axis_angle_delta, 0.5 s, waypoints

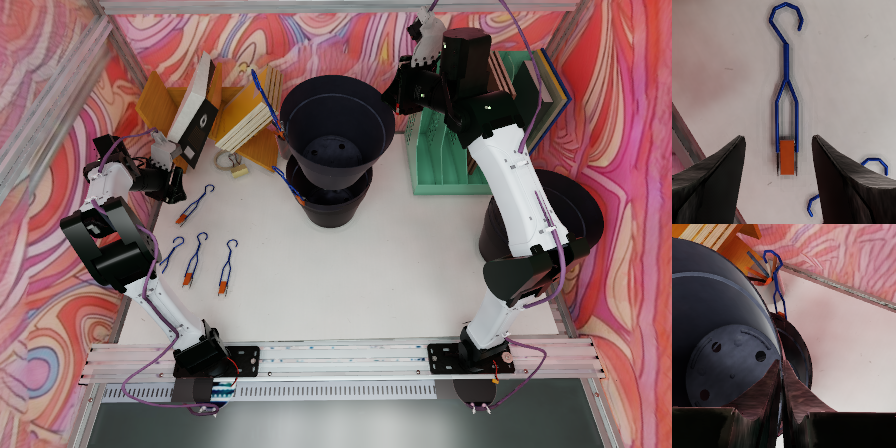R 461 -95 401, 79 54 -30, 50 -84 -20, 1. L 444 472 93, 57 -28 -77, -45 -89 -2, 48. Camera -111 15 849, 50 0 -86, -1 -100 -1

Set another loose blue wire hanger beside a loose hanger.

right position: 0.6 0.3 -0.7; rotation: -0.33 -0.86 -0.38 1.3; gripper: 0.0
left position: 0.0 -0.1 -1.6; rotation: -0.74 -0.23 -0.63 0.9; gripper: 4.8
